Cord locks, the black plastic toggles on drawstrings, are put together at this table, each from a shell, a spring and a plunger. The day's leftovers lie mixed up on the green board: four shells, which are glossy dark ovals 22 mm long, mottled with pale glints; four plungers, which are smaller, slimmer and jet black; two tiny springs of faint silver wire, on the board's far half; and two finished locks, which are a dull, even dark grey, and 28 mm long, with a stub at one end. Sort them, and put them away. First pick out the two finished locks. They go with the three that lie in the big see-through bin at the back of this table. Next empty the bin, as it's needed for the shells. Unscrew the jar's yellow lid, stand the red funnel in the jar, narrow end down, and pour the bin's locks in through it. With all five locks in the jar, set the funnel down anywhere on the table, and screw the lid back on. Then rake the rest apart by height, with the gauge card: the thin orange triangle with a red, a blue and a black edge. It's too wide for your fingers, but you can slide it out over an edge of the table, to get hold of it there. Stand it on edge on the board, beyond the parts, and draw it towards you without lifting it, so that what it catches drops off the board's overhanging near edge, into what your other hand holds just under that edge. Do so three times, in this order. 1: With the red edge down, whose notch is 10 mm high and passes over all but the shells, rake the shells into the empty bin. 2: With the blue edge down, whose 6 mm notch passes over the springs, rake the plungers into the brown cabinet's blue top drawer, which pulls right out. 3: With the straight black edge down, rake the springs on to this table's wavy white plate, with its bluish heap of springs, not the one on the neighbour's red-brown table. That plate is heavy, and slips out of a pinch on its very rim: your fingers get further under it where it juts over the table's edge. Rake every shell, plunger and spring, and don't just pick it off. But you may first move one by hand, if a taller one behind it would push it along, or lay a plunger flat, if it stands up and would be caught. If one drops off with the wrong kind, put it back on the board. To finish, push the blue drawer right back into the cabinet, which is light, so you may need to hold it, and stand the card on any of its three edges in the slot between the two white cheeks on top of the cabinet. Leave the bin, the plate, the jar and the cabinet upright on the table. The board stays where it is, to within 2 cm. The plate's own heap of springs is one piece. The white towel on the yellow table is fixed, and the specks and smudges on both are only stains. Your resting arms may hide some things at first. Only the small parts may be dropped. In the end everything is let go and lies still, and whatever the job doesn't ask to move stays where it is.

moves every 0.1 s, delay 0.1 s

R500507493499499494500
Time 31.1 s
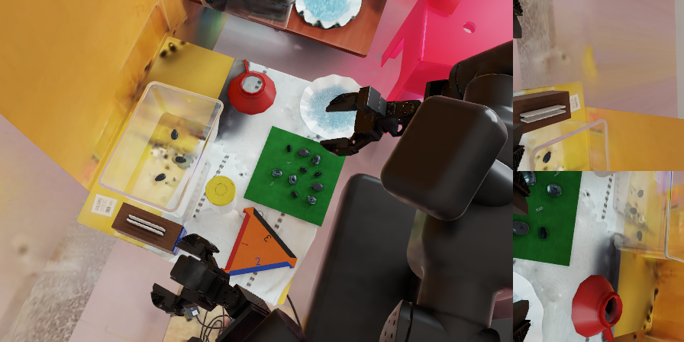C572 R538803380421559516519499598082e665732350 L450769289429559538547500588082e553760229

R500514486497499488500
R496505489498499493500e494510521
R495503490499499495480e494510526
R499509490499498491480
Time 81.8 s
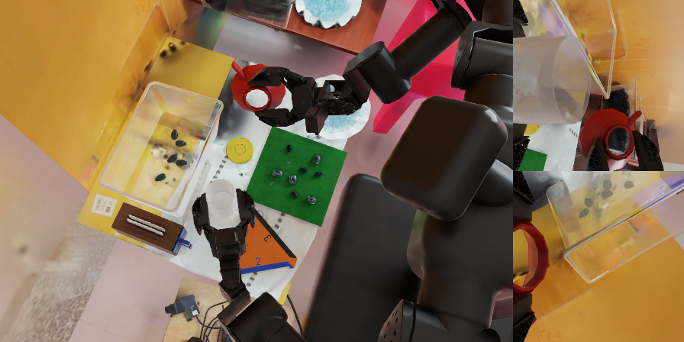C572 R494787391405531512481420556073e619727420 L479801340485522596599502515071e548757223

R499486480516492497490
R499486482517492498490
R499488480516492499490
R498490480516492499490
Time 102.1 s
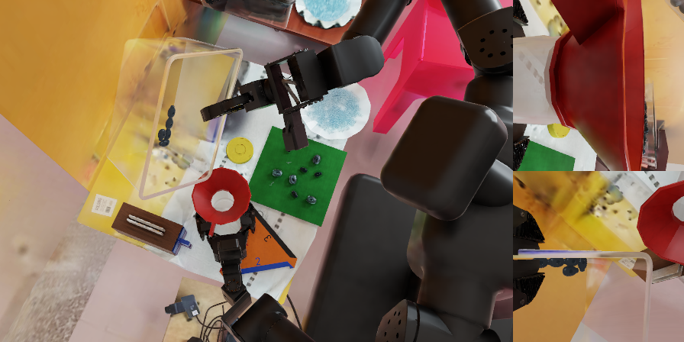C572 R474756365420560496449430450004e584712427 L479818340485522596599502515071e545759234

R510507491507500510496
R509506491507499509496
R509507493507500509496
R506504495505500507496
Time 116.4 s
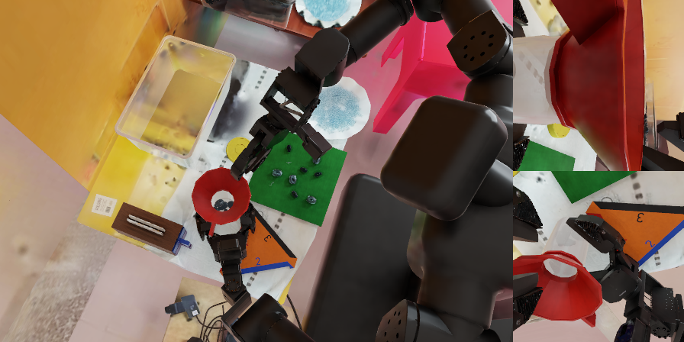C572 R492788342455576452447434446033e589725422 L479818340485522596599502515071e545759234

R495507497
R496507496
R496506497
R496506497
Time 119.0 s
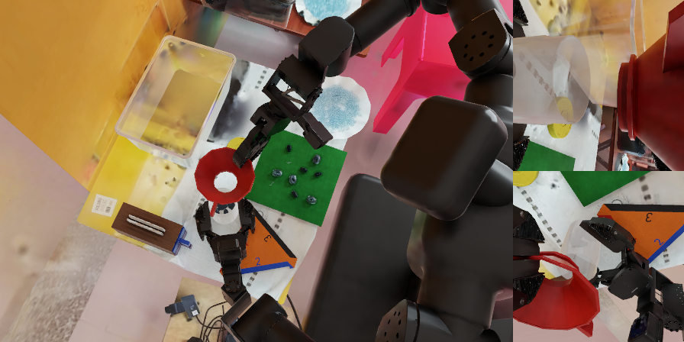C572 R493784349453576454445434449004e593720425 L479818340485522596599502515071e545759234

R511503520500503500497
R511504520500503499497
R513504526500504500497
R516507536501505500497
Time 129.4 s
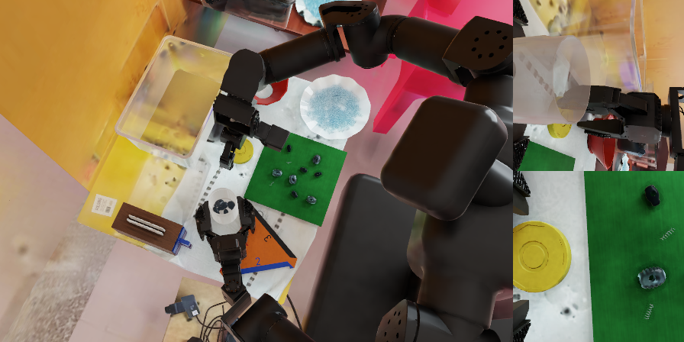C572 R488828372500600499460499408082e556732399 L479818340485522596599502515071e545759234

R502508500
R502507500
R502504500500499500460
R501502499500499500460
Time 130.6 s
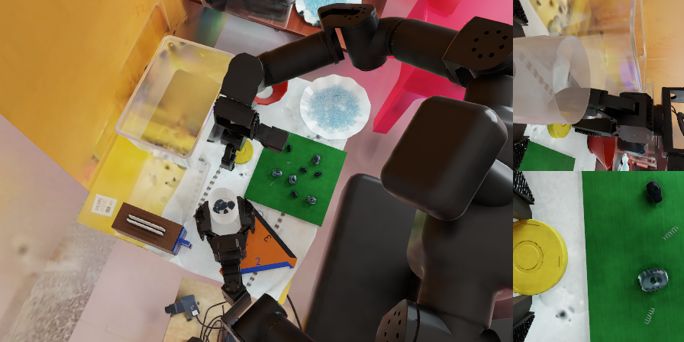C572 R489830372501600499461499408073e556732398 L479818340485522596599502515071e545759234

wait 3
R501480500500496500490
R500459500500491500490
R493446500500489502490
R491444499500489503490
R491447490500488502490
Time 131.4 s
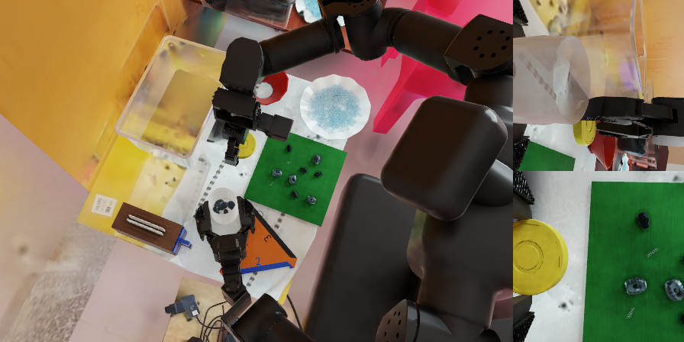C572 R490815371502600500473500404073e555728402 L479818340485522596599502515071e545759234

R490450483500486502490
R489464473499486502490
R489478470500488501490
R491485470500490501490
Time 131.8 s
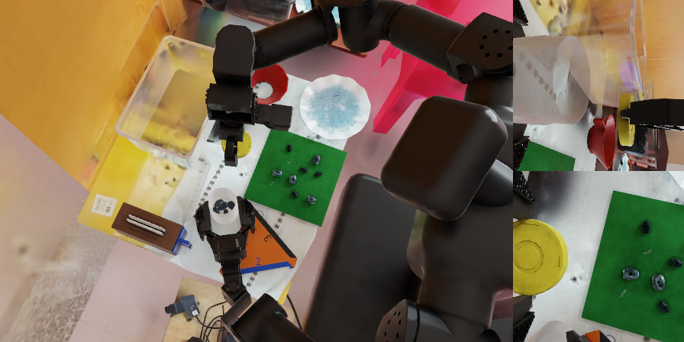C572 R488799363501600500492500400073e551722401 L479818340485522596599502515071e545759234

R490490470500491501490
R490495468500491501490
R491496467500492501490
R491497469500492500490
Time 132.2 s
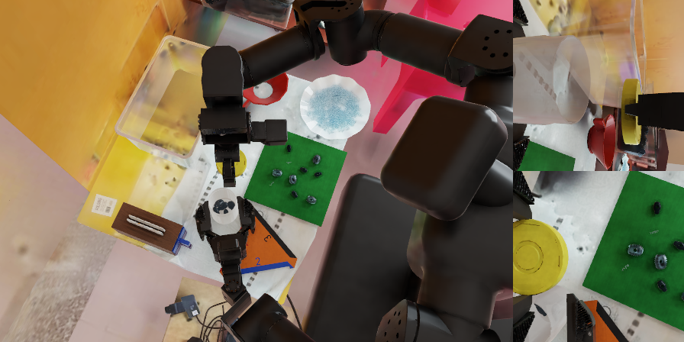C572 R485796350501600500506500400073e543720392 L479818340485522596599502515071e545759234

R491498470500492500490
R491498473500493501490
R493498482500496501490
R495502487500497500490
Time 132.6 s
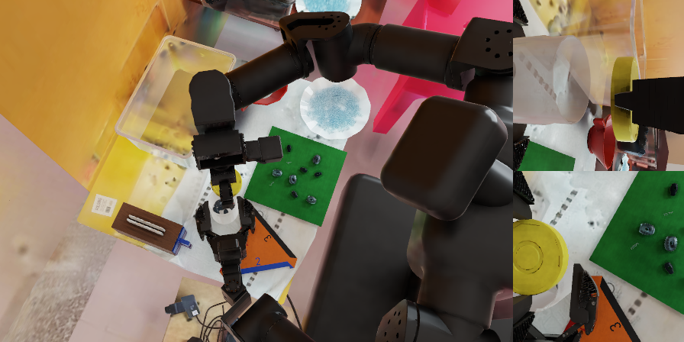C572 R482796338501600500517500401073e538718383 L479818340485522596599502515071e545759234

R495505489500497500490e492490490
R496505490e493490492
R494503495501499501490
R496504495500499501490
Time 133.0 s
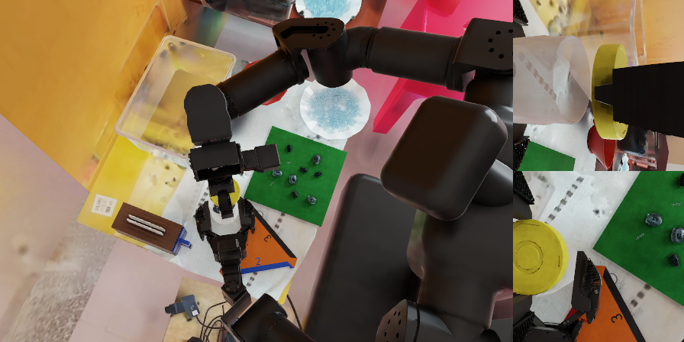C572 R481798333502600500521500402073e535716378 L479818340485522596599502515071e545759234

R497502493500498501490
R497502494
R497503493e495492494
R497502495500499500490e495491496
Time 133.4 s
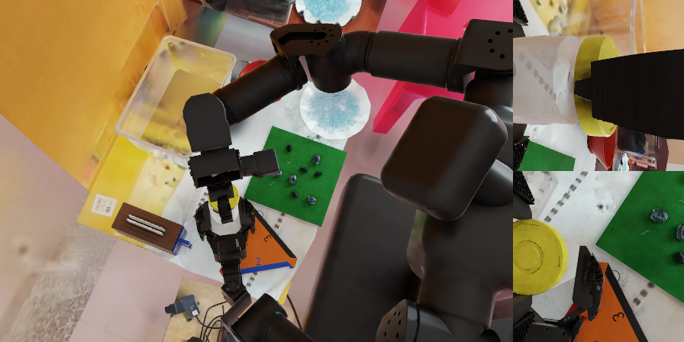C572 R481800331501600500523500403073e534715375 L479818340485522596599502515071e545759234

R496500499
R497499499
R498498500
R498498500
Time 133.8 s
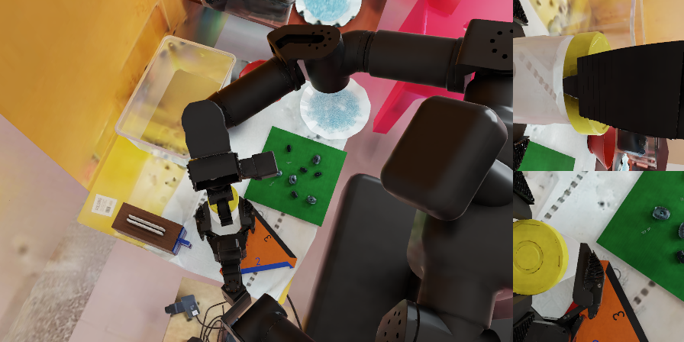C572 R481800330502600501524500403073e533713374 L479818340485522596599502515071e545759234

R498498499
R498498500
R498498500
R498498500
R497498500
R497498500
R498499500
hold
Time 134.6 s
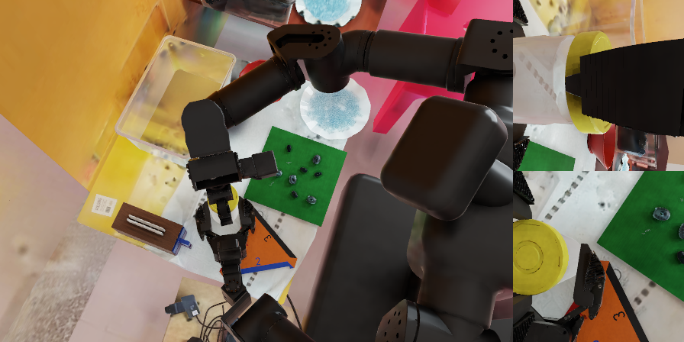C572 R481800330501600501524500403073e533713374 L479818340485522596599502515071e545759234

R499499499
R498503499499502501490
R497507499499505501490
R499506499499504500490
R499505498500504500490
R498505499500506500490
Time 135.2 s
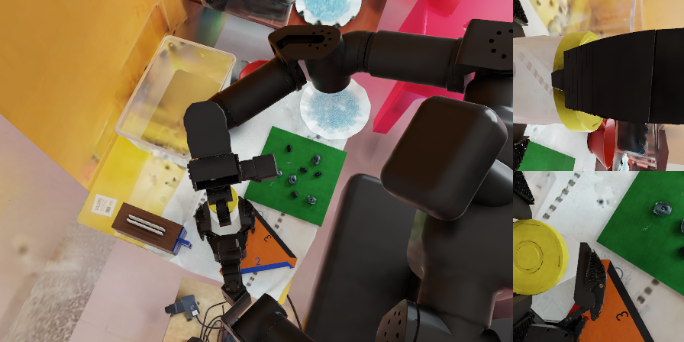C572 R480802330501600500520500402073e534715374 L479818340485522596599502515071e545759234

R500505499499504500490
R500505500499504500490
R499506500500506500490
R499505500500505500490
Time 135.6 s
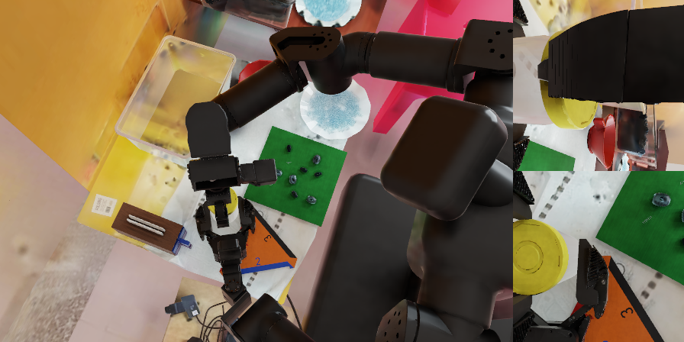C572 R480805330501600500513500401073e534716375 L479818340485522596599502515071e545759234

R499502500500510500490e504502510
R499500500500517501490e507506516
R500500500500519501490
R500500500499519500490
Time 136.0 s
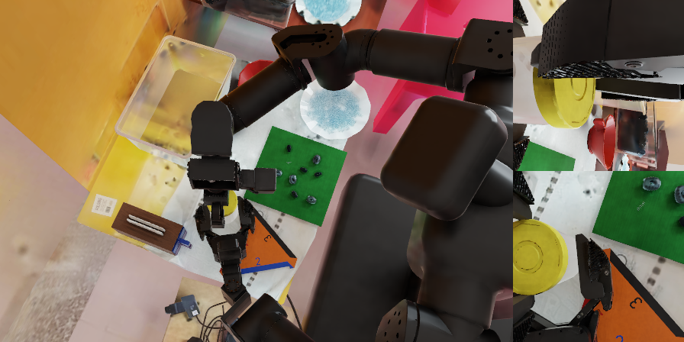C572 R480805330501600500495501400073e536719378 L479818340485522596599502515071e545759234

R500500499499519500490
R500500499500519501490
R500500499499519501490
R500500499499519500490
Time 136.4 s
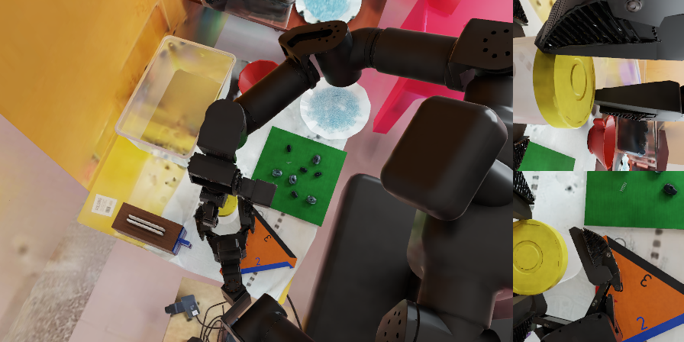C572 R480805330501600500468500405073e540724382 L479818340485522596599502515071e545759234

R500500499499519500490
R500500499499519500490
R500500499499519500490
R500500499500520501490e504504504
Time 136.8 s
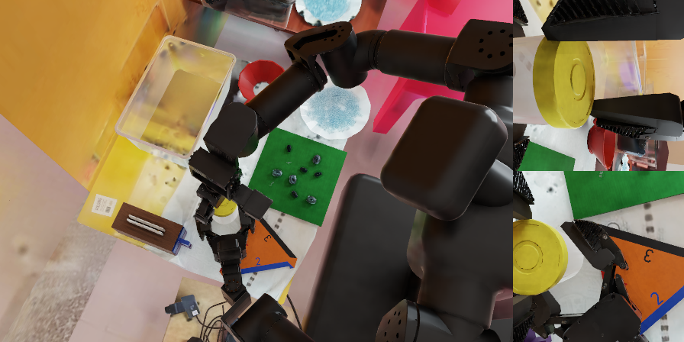C572 R480805330501600500443500418073e544728384 L479818340485522596599502515071e545759234

R500500499500520501490e503502503
R500500500500518500490
R500499500499519500490
R500500499499520501490
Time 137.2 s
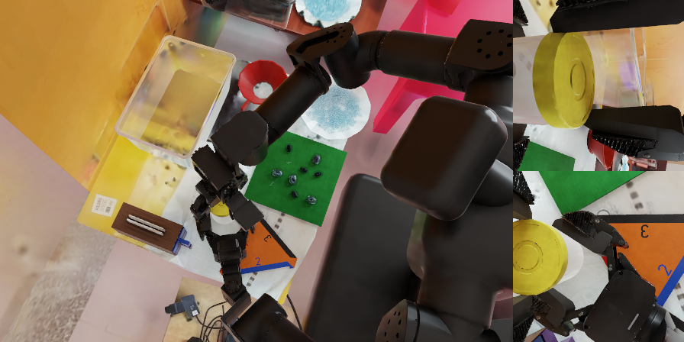C572 R480805330501600500422500437073e545730385 L479818340485522596599502515071e545759234

R500500499499519501490
R500499499500519500490e498500496
R500499499500520500490e496498495
R499499499500519500490
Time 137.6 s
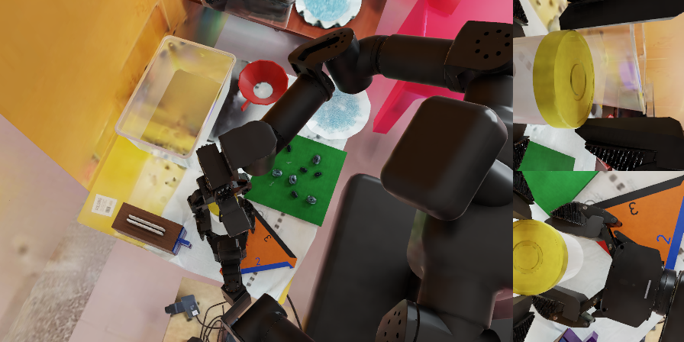C572 R480806330500600499408500462073e546732383 L479818340485522596599502515071e545759234

R499499499500519500490
R499499500499520500490
R500500500499520501490
R499500500500520501490e494495493
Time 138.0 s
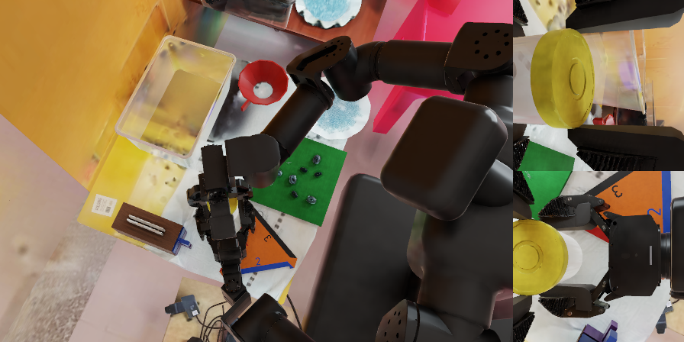C572 R480805330500600500401500488073e545733379 L479818340485521596599502515071e545759234

R499500500500512500514e493493497
R498499503501503500510
R498499502500501500508
R498499502500501501505
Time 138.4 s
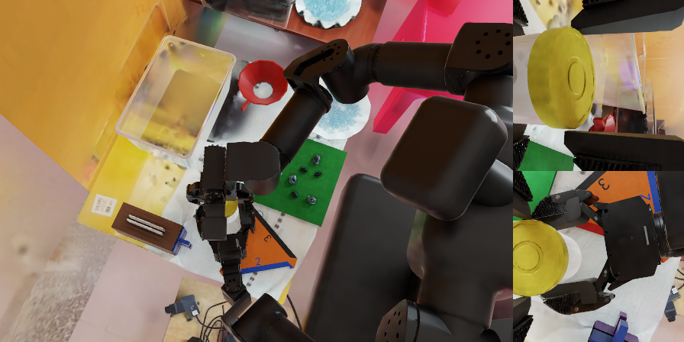C572 R480806330500600499400500502078e544732377 L479818340485521596599502515070e545759234

R498499501
R498499501
R498499501
R498499501
R498499501
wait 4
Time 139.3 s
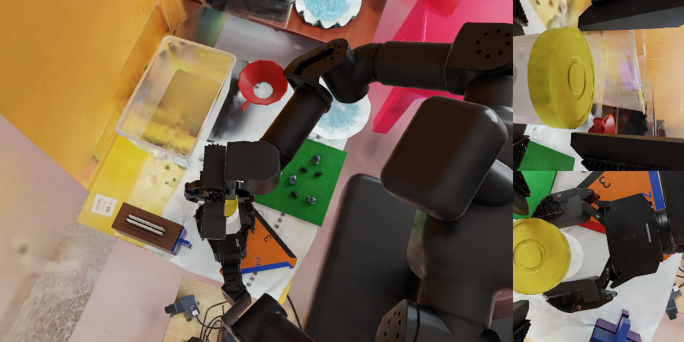C572 R480805330500600499400500502082e544732378 L479818340485522596599502515070e545759234

hold
R500485501499501500500 L500500500500500500514
R500470503497502500500 L500500500500500500513
R497462504497502502500 L500500500500500500512
R498473508494504502500e499484522 L502495487501501500507
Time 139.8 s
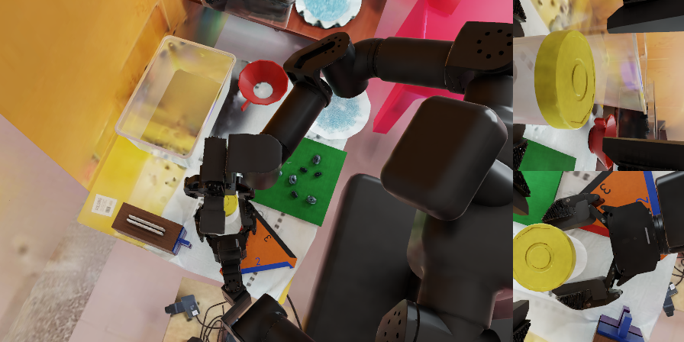C572 R480798331500600497400500505082e544730381 L479818340485522596599502515078e545759233

R500483510491505502500e506490525 L504492472
R498486516492507503500 L504492463
R500491507494505501500 L505494476
R502492508492505501500 L506493477498501501500
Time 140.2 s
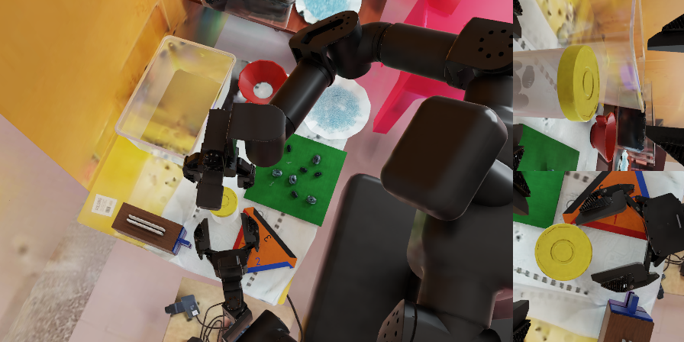C572 R480791336496599487401498513082e547727390 L480816329485522596599502515083e547757225

R502489512490507502500 L507490472496503502500
R500488515490508502500e517502521 L504492468495503502500
R500486516488508502500e520503522 L504494478491506504500
R499484524486511503500 L505496486487510506500
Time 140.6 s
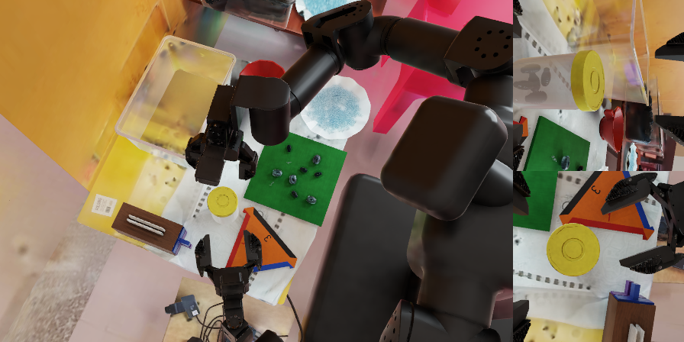C572 R480787341492596474403498523082e553729397 L482814319488528595599505511083e548753214

R499487531488512503500 L503495490487510506500
R500490532490511503500 L503495492487510506500
R499493523493508503500 L504496495491507504500
R499496525495507502500 L503495495491507504500
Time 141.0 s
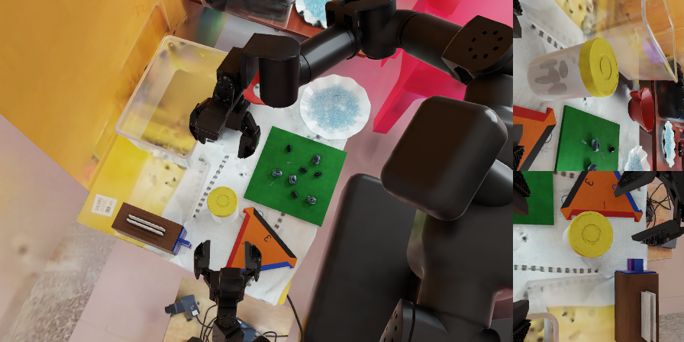C572 R479782353483591461408499538082e564732405 L483814314497545589599513497083e544746206

R499498529495507502500 L505498493488509505500
R498499529497507502500 L502495495491507505500
R499500528497507501500 L503495494491507504500
R498500530497508502500 L505498492488509504500
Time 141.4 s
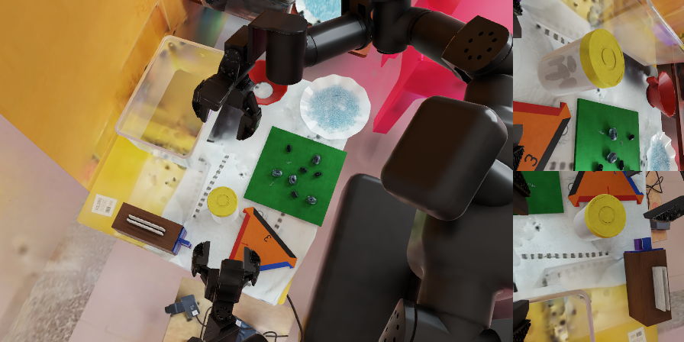C572 R479781364476588458412499547082e571734409 L484813311502558581597517485083e540742203

R498501529498507502500 L502496495491507504500
R499501527497506501500 L502495495491507504500
R498500532497508501500 L504497492488509505500
R498500530498507501500 L502495495491508505500
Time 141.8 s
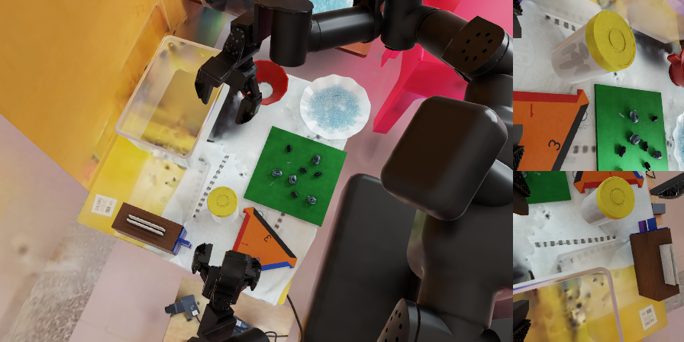C572 R478781377470586458417498556082e576734412 L486813307507571570594518472083e536738201

R498500528498506502500 L503496495491507504500
R498501531497508502500 L504498492489508504500
R499501529498507501500 L502496495491507504500
R499501528498507501500 L502497494491507504500
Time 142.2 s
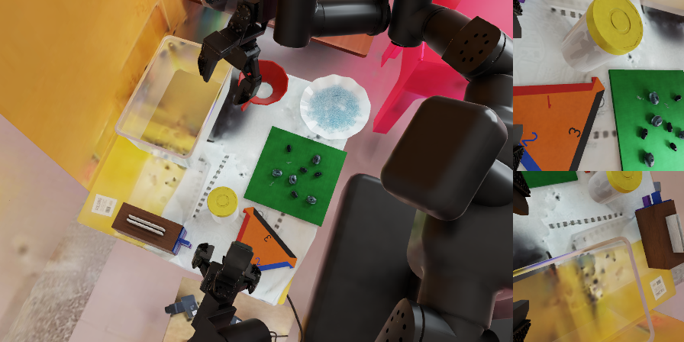C572 R477781389463584459424498565082e581734414 L486813304509581558590519460083e532735201

R498500532497508502500 L503497492489509505500
R499501529497507502500 L502497495490507504500
R498501529497508502495 L501498496490507504494
R497501532497509502495 L501501495489509505494
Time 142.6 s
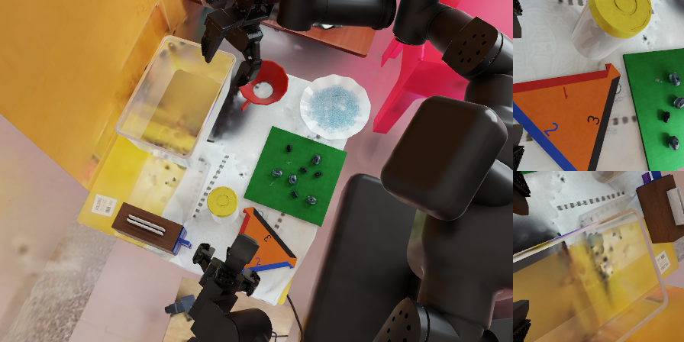C572 R476781401457581461431499572082e584734415 L487813300509589544585516449082e529734203

R497501528498508501495 L501500498492507504494
R495502526497511501500 L500503497490508504486
R492503528496515501500 L498506494486510505488
R492504524496516501495 L496507495485511506480
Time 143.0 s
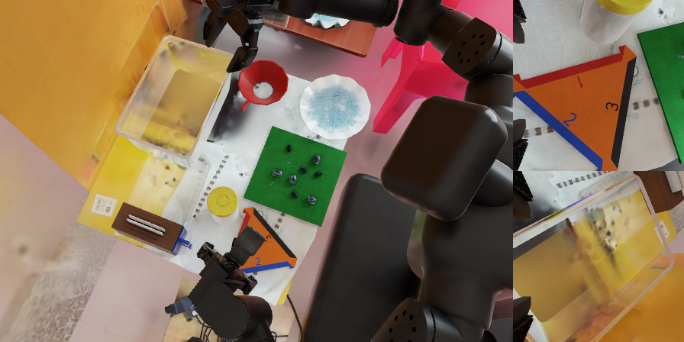C572 R474782414449579465443500582077e584735414 L487814297508596528577512437072e525734206

R492503517496515501495 L496508494485511506485
R492503510496514501491 L496508494485511506479
R491504508496514501492 L496508494484511506485
R491504506496514501489 L498504498491506504490
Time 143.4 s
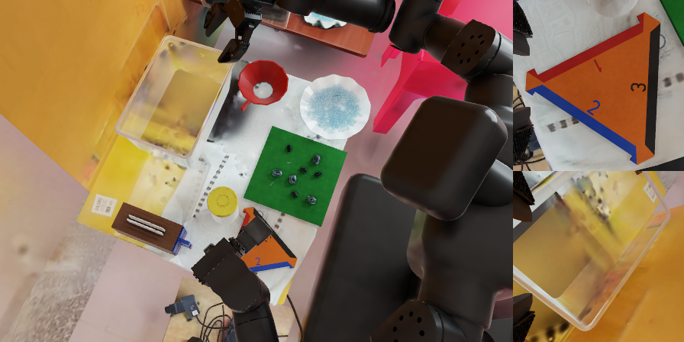C572 R470783421441577474463503593070e582738411 L485818293502600504566502425050e520735213

R491504507497515500492 L500501502
R491503507497515500489
R489501505496514501492
R489501507497514501490
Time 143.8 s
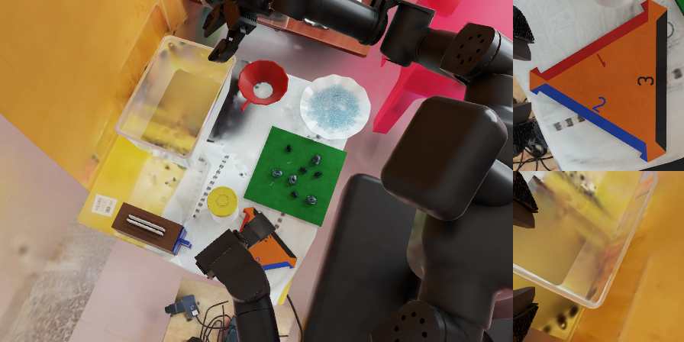C572 R467785425437576484484507598059e578742405 L484819293500600499564500423044e518736216

R489502508497515501493
R489502507496515501489
R490502506496515501492
R491502506497513501489
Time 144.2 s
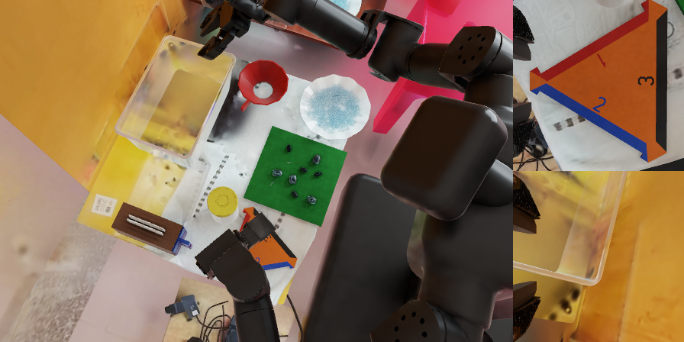C572 R463787429434575496506510599048e572745397 L484819293500600499563500423044e518735216

R491501504497511501492
R493501505498509501495
R493500503498508501492
R494501504498508500494
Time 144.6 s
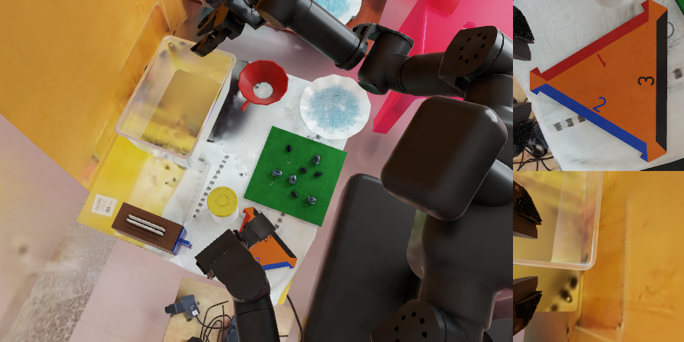C572 R460788431434575505521513597039e567746391 L484819293500600499563500423044e518735216

R493501503497508500495
R494501502498507501500
R496500499499503501500
R498499498e501499504
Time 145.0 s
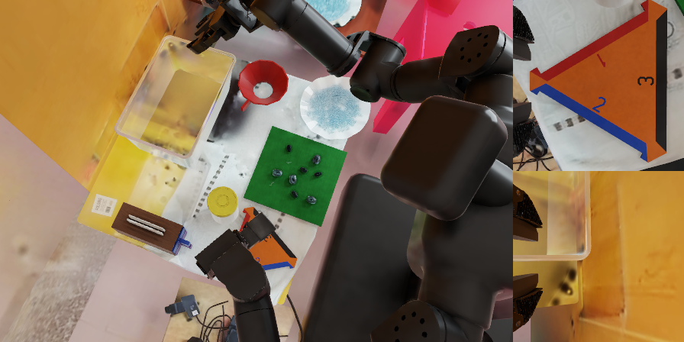C572 R458789433434575510531515594034e563746387 L484819293500600499563500423044e518735216

R498499500e502498506
R500500501
R499500497
R499500497
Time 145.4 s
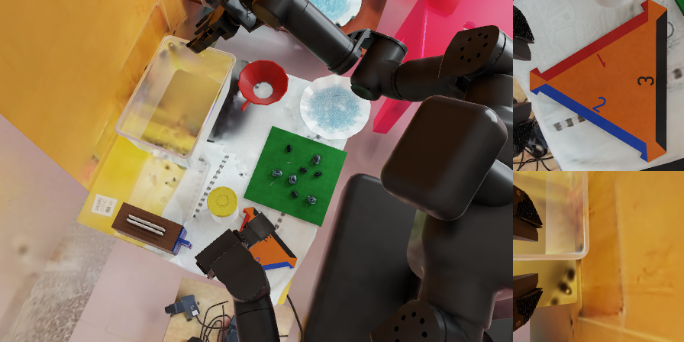C572 R458788433434575510532515594034e563746388 L484819293500600499563500423044e518735216

R499500497
R499500497
R498500497
R498501498
R499500498
R498499497
R498499497
R498500497
R498500498
R498500498 L501508500
R498500497 L501515500
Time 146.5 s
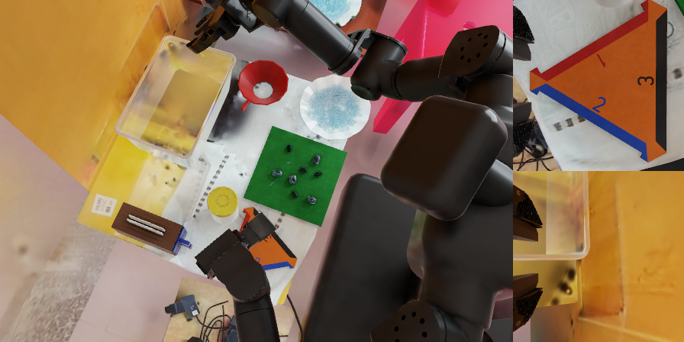C572 R458788433434575510532515594034e563746388 L484819293499600500563500423044e518736216

R498499497 L502516499500501499500
R498499498 L501513498
R498499498 L501511499
R498499497 L502510499
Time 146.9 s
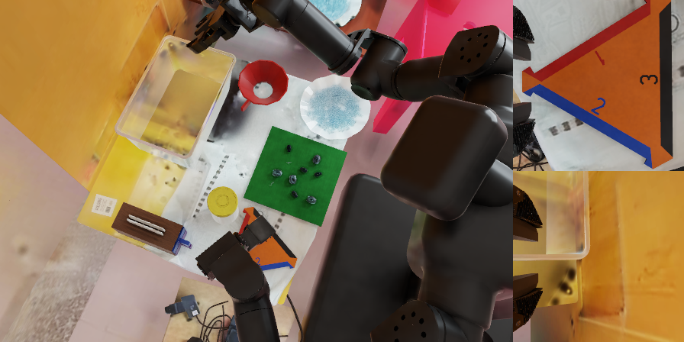C572 R458788433434575510532515594034e563746388 L484824293499600500562500422044e519737217

R498499497 L501507500
R498499498 L500507499
R498500498 L501508500
R498499497 L501509499
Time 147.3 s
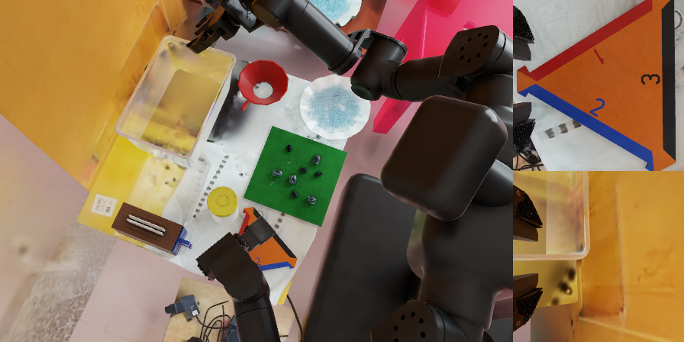C572 R458788433434575510532515594034e563746388 L484827293500600500562500422044e519738218

R498499497 L501507500
R498499497 L500504499500500500460
R498500498 L501502500500500500460
R498500498 L500502499499499500466
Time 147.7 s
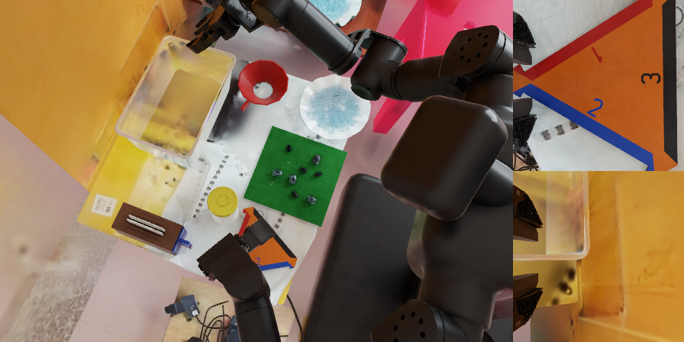C572 R458788433434575510532515594034e563746388 L485829293500600500562500422033e519738218

R499499498 L500502499499499500471
R499499498 L501502499500500500471
R499499498 L501502498500500500471
R499500498 L501502498
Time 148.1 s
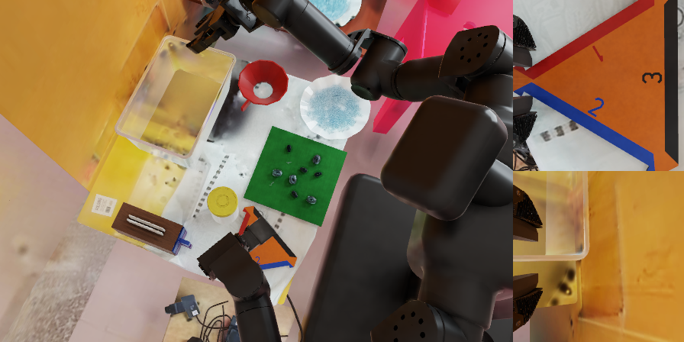C572 R458788433434575510531515594034e563746388 L485829293499600500562500422030e519738219

R499500498 L501502498
R499501498 L501502498
R499501498 L501502498
R499500498 L501501499
R499500498 L501501499
R499500498 L501502499
R499501498 L501501499
R499501498 L501501499
L501501499
L501501499
L501501499
L501501499
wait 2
L500499498500508500490
L499497497500516500490
L497497497500518500490
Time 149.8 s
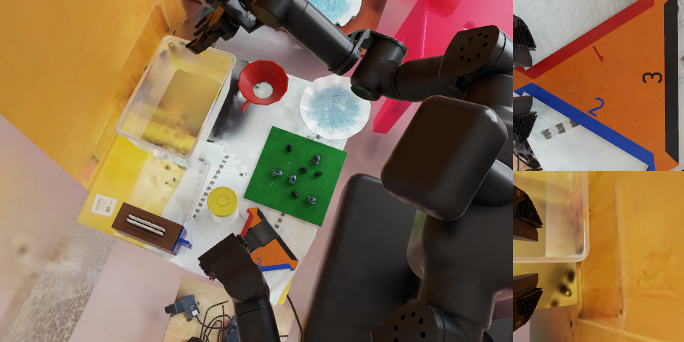C572 R458788433434574510531516594034e563746387 L485829293499600500555500417030e519737218

L496497499500518500490
L497497501500518500490
L498498502500518501490
L500498504500519501490
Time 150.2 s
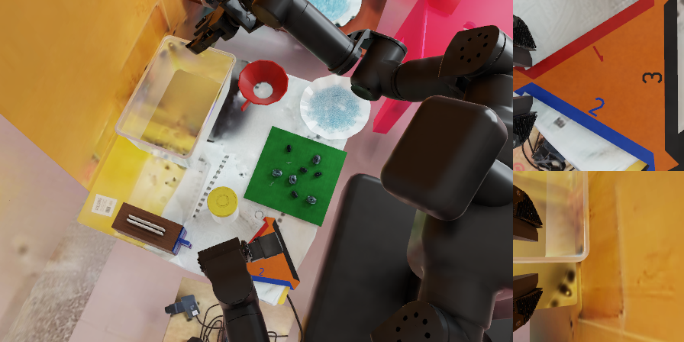C572 R458788433434574510531516594034e563746387 L486828292500600500531500405030e516734217

L502498506500519501490
L503497508501519501490
L505498510501519500490
L505498511500518500490
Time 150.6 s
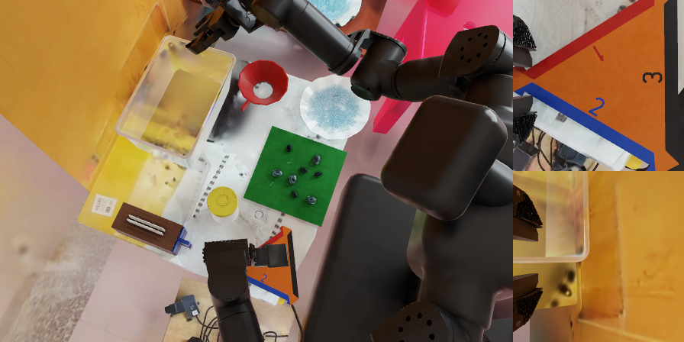C572 R458788433434574510531516594034e563746387 L489829294500600500503500400030e514732218

L507497513500519501490
L510497513501519501490
L510498513501519500490
L511498513500519500490
